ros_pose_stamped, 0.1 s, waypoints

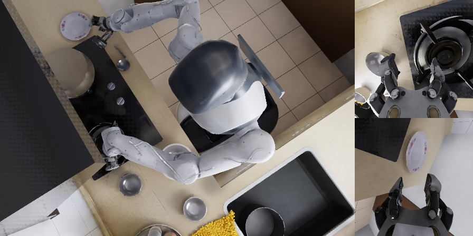R 257 -730 279, 52 -63 -58, 38 -45 81, 58. L 550 -67 278, 40 6 -92, -17 -98 -14, 85. Camera 299 158 1574, -11 -16 -98, -84 54 0
right_pose: {position: {x: 0.2569, y: -0.7300, z: 0.2790}, orientation: {x: 0.837, y: 0.304, z: 0.153, w: 0.429}}
right_gripper: {position: 0.0579}
left_pose: {position: {x: 0.5500, y: -0.0669, z: 0.2776}, orientation: {x: -0.974, y: 0.098, z: -0.199, w: 0.052}}
left_gripper: {position: 0.0849}

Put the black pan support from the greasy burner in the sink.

right_pose: {position: {x: 0.2564, y: -0.7304, z: 0.2788}, orientation: {x: 0.837, y: 0.303, z: 0.157, w: 0.429}}
right_gripper: {position: 0.0583}
left_pose: {position: {x: 0.5496, y: -0.0655, z: 0.2618}, orientation: {x: -0.974, y: 0.100, z: -0.197, w: 0.054}}
left_gripper: {position: 0.0424}
